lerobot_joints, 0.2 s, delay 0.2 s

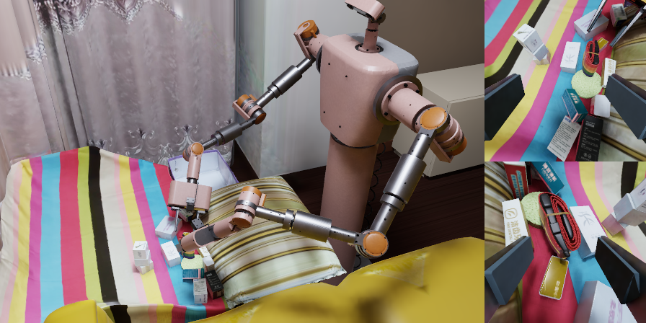R joints 149 -99 -117 -26 63 50 -81, 669 55 69, 36 70 -62, 93 -23 28, 57. L joints -136 -67 138 -76 -67 57 43, 685 224 166, 35 -60 -72, -92 -34 -16, 77. Camera 863 1184 1122, -28 -78 -56, -94 33 0
{"right_j1.pos": 149.2, "right_j2.pos": -99.1, "right_j3.pos": -117.4, "right_j4.pos": -26.3, "right_j5.pos": 62.6, "right_j6.pos": 50.4, "right_j7.pos": -81.2, "right_grip.pos": 73, "left_j1.pos": -136.3, "left_j2.pos": -67.0, "left_j3.pos": 138.0, "left_j4.pos": -76.4, "left_j5.pos": -66.5, "left_j6.pos": 57.4, "left_j7.pos": 43.4, "left_grip.pos": 98}

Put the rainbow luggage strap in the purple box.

{"right_j1.pos": 156.5, "right_j2.pos": -105.2, "right_j3.pos": -115.5, "right_j4.pos": -7.0, "right_j5.pos": 67.7, "right_j6.pos": 45.0, "right_j7.pos": -92.8, "right_grip.pos": 73, "left_j1.pos": -136.3, "left_j2.pos": -67.0, "left_j3.pos": 138.0, "left_j4.pos": -76.4, "left_j5.pos": -66.5, "left_j6.pos": 57.4, "left_j7.pos": 43.4, "left_grip.pos": 100}
